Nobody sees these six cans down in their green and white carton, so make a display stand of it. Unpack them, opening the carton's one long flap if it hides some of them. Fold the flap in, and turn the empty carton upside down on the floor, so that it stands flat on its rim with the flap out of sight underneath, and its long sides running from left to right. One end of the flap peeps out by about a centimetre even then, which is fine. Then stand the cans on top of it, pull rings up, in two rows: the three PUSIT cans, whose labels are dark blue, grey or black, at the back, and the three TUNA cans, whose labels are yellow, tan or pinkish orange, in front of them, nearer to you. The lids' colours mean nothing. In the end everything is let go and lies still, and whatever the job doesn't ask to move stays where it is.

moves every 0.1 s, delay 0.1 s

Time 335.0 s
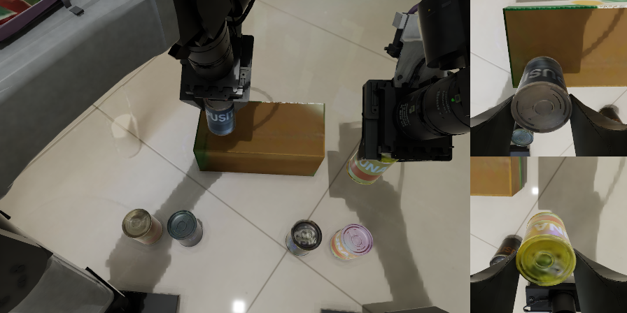C564 R549598299501592539600501495053 L494597327504592539600500491053

R502494503503501498490 L544508532503495500490
R502494503503501498490 L532518524504496500490
R502494503503501498490 L516518514503497501490
R502494502503501498490 L509514510504497501490
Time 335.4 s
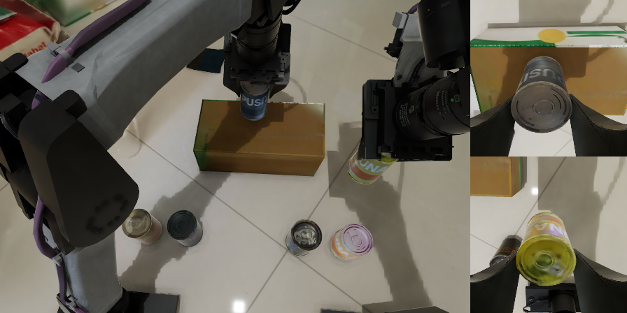C564 R549598299501592540600500495053 L505603336503592539600499493053

R502495502502501499490 L503513503502498501490
R501495502 L500517499500498503490
R501495502 L499511497500498503490
R501495502 L501503499502498501490
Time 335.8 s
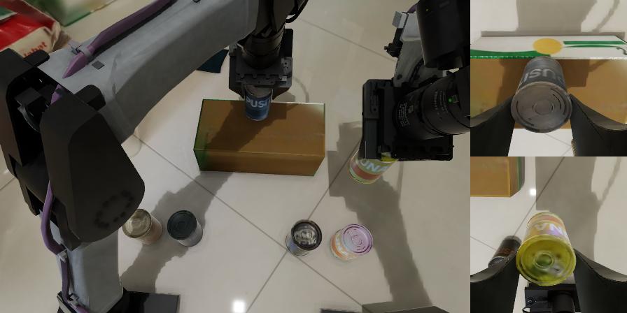C564 R549598300502592540600500495053 L506606337503591540600499493053

R501495502 L501503499
R501495502 L501504499
R501495502 L501504499
R501495502 L501504499
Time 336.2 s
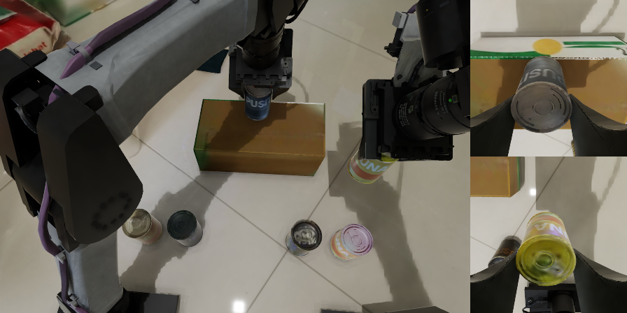C564 R549598300503592540600500495053 L506606337504591541600499493052

R501495502 L501504499
R501495502 L501503499
R500495502 L501504499
R500495501 L501503499
R500497501 L500503499
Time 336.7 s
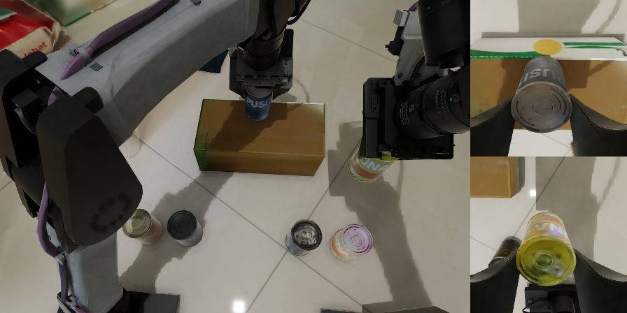C564 R549597300503591541600500495053 L506606337503591542600500494052

L500504500
L500504499
L500503499
L500503499
L501504500499499501521
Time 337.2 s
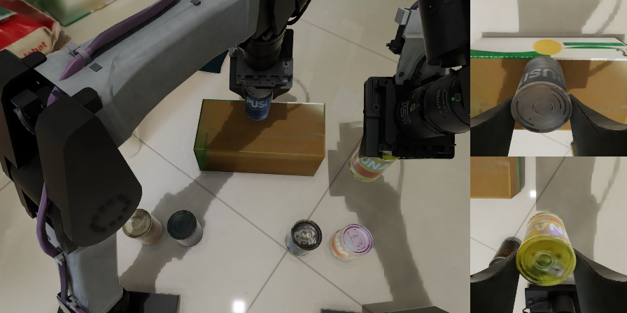C564 R549596300503591541600500495053 L506606337503591542600499494052

L500504500499499501521
L501503499499500501516
L501503500
L501503500
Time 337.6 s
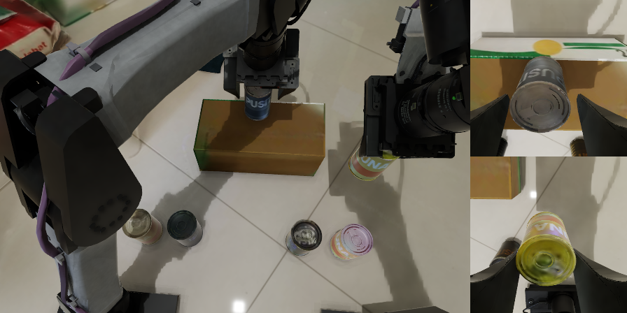C564 R549596300503591542600500494053 L506606337503591542600499495072

L500503500
L501503500
L501481501
L502458502
L495450498
L486454492504500498500
L466477476
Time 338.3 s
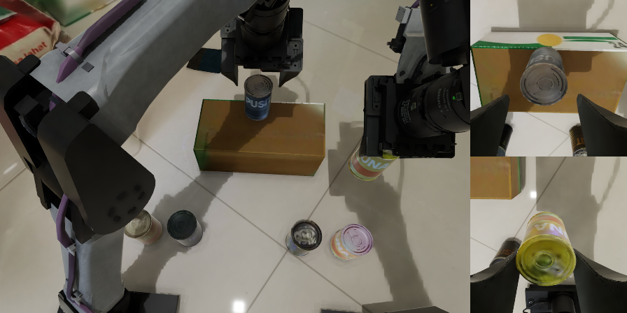C564 R549596300503591542600500494053 L505595335501592540600501495072

L454484466
R479500509 L444488460
R458500518 L442492460
R442502526 L445498460
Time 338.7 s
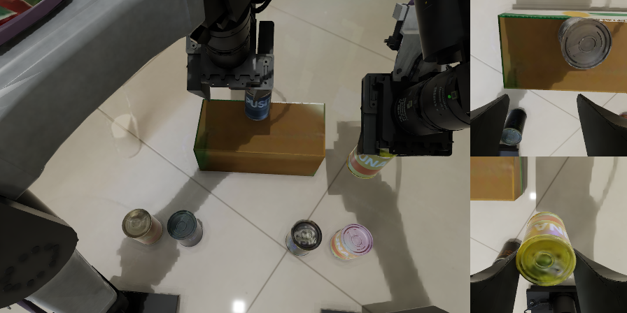C564 R543594303502590543600499497053 L489593323501591542600501497072

R440506527498503500490 L447503459499503500500
R441506528499505499490 L448504460499504500500
R442505528500505499490 L449503460500504499500
R444508527499505499490 L456502465500504499500
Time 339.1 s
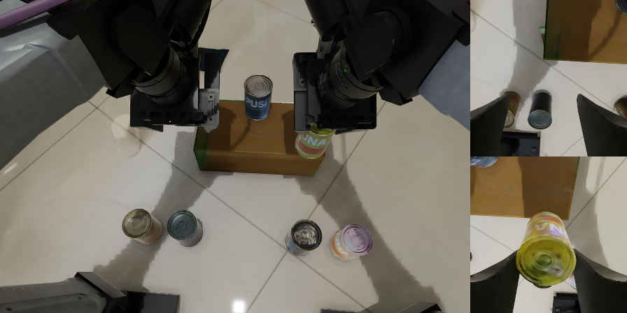C564 R522595312501590543600500499053 L470595309500591542600501498072

R445512526499505499490 L463502469500505499500
R460522520499505499490 L474503476499505499500
R475530513499504498490 L480504479498505499500
R490529507499503498490 L490501488498505499500
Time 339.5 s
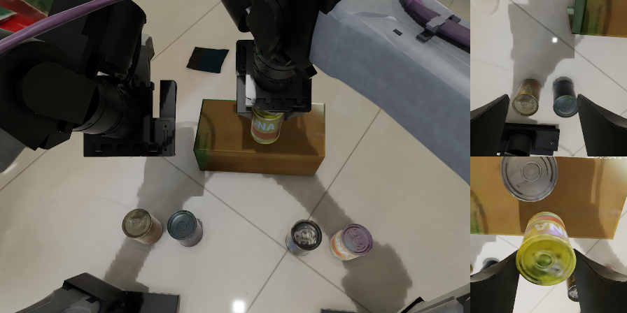C564 R506599320501590543600501496053 L459596301500590544600501498072

R497527503499502497490 L497499494498504499500
R502533496496501496490 L500499497498504500500
R505540492493500494490 L500499497498503500500
R504530492494500495490 L500499497498502500500
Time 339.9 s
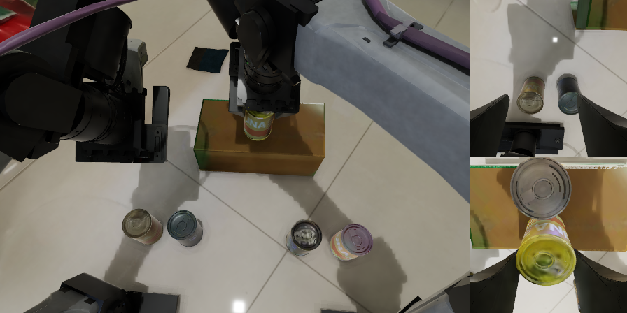C564 R505603322501589545600502494053 L458596300501590544600501496072

R502519495496500496490 L500499497498502499500
R501514496497500497490 L500499497498502499500
R502514496497500497490 L500499497498502499500
R501514496497499497490 L500499497498502499500
R501514496497499497490 L500499497
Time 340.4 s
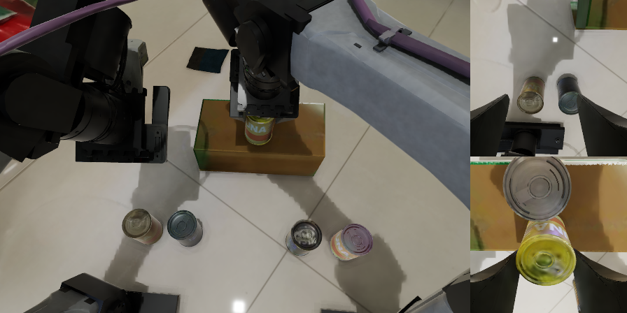C564 R505604322502590544600501494053 L458596300501590543600501496072

R502514496497499497490 L500499498
R502514496497499497490 L500499498
R501514496497499497490 L500499498
R502514496497499497490 L500499498
R501514496497499497490 L500499498
R501514496497499497490 L500499498
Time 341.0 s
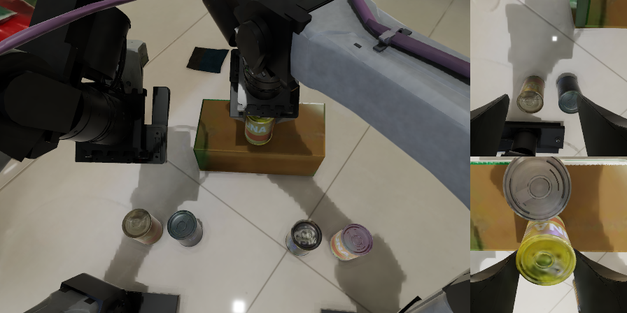C564 R505604322502590544600501494053 L458596300502590543600500495072

R501514496497499497490
R502514496497499497490
R501514496497499497490
R502514496497499497490 L500498501
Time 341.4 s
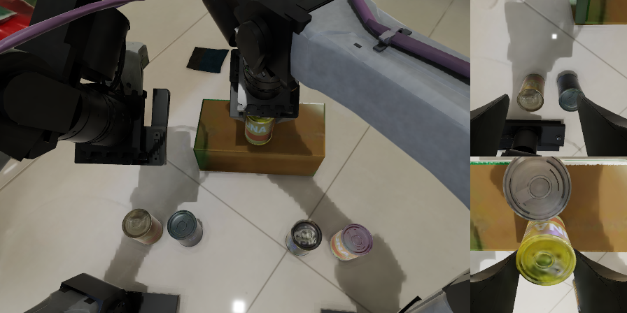C564 R505604322502590544600501494053 L458596299502591542600500495072

R502514496497499497490 L500498501
R502521494497499497490 L500498501
R503527493496499496490 L500498501
R504523493496499496490 L500498501
R502515495497499497490 L500498501
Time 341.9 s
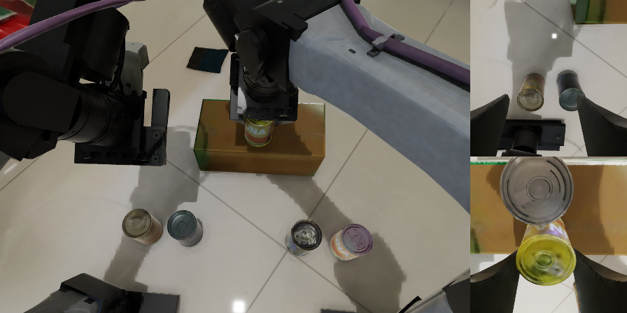C564 R505606322502590544600501494053 L458597299502591542600500495072

R502514495497499497490 L500498501
R502514495497499497490 L500498501
R502514495497499497490 L501498501
R502514495497499497490
R502514495497499497490
R502514496497500498490
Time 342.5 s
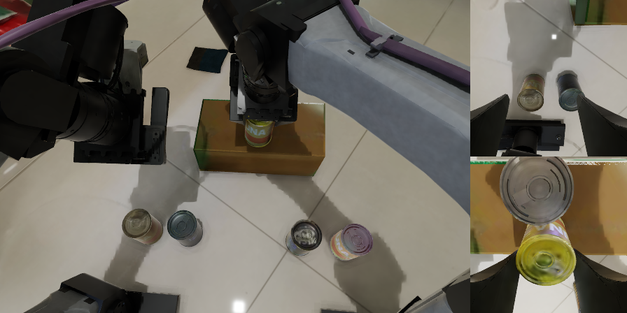C564 R505606322502590544600500494053 L458596299503591542600500495072

R503514496497500498490
R503514496497500498490
R503514496497500498490
R503514496497500498490
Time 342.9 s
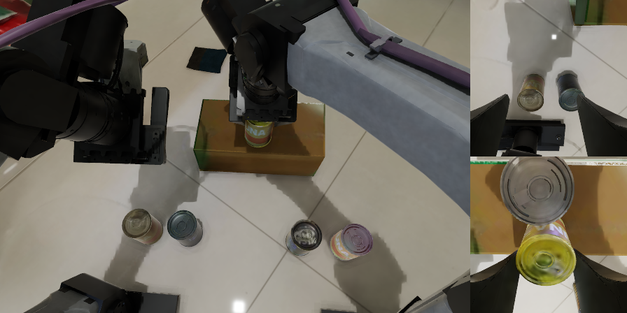C564 R505606322502590544600500494053 L458596299503591542600500495072

R503514496497500498490
R503513496496500498490
R503513496496500498490
R502513496496500498490
R502513496496500498519 L510513484
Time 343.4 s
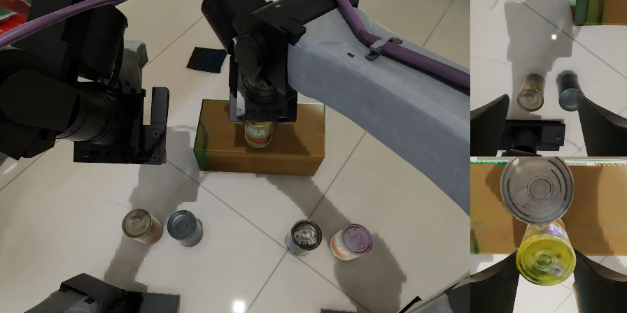C564 R505606322502589545600500494053 L458596299503591542600500495072

R503513496496500498519 L520525469500501500500
R502491497496500498514 L525536456
R501467499497500498500 L523538455500497501500
R502452493 L517537464501494501500
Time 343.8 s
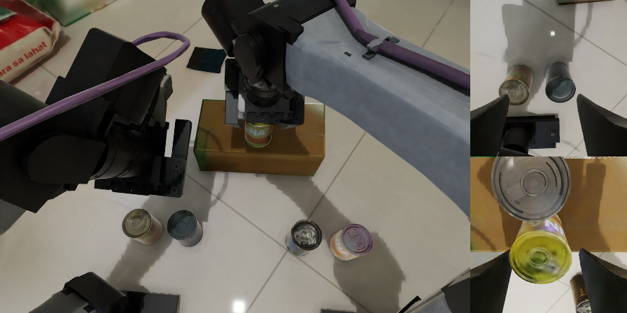C564 R507605319506592539600496494070 L467604287506591540599499486072

R503448487503500503500 L511536473502492501500
R513468465 L502532485502491501500
R518477452504500503500 L496529492502492501500
R523493442503501503500 L494518499502494501500
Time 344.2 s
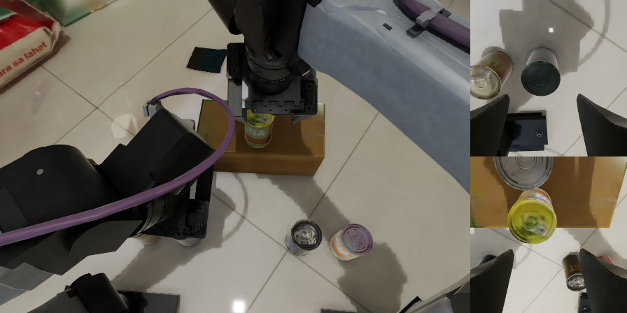C564 R510594311505591540600497495070 L472614280505591540599499490072

R524507441 L495510500502496502500
R524523445 L496506501502498502500
R523531447 L496506501502498502500
R523535449500503500500 L496506501
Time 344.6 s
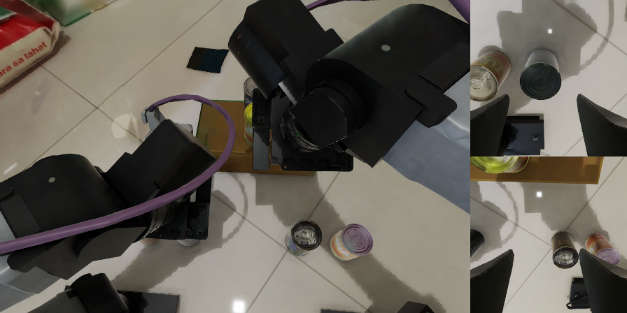C564 R518599292503591542600499496070 L471615280504591541600499492072

R522535451500504500500 L496506500
R518534462500504500500 L496506500
R514534472500504500500 L496506500
R510530483500503500500 L496506500
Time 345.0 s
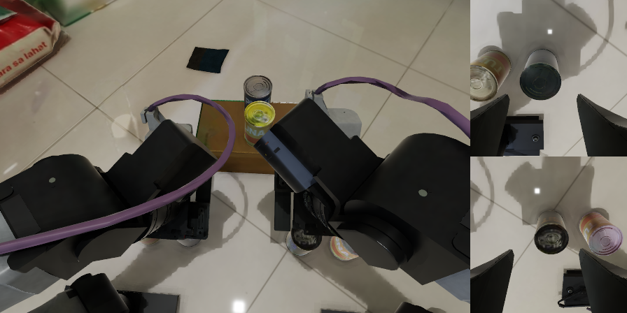C564 R523610278503590542600499495070 L471615280504591541600499493072

R508526488 L496506500
R504515495 L496506500
R502507498 L497504500
R501502499 L498502500
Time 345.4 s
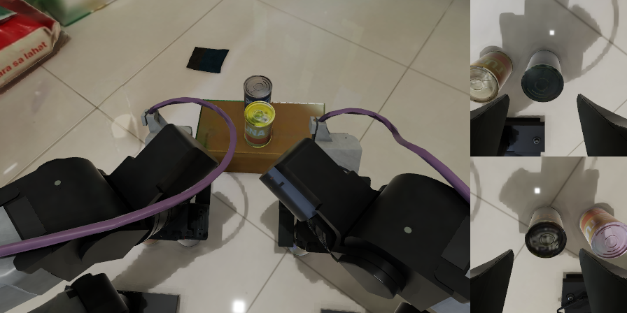C564 R524616276503590542600499493070 L471616280503591542600500493072

R502502499
R502502498
R502502498
R502502498
R502502498
R502502498
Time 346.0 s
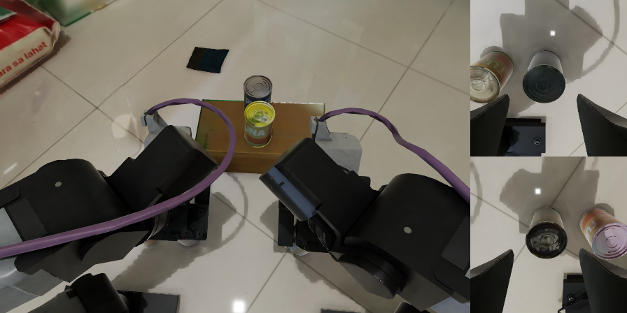C564 R524616276504590543600499493070 L470616280502591542600500493072

R502502498
R502502498
R502502499
R501501499
